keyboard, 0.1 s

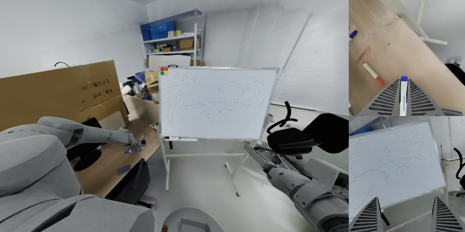R 336 396 257, 15 34 93, 92 30 -25, 119. L -382 756 575, -14 89 44, 18 45 -87, 14. Base. Head 12 36. Camera 674, -5 58 82, 100 8 0

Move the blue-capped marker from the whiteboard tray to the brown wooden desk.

L> a7 f2 w1 x5
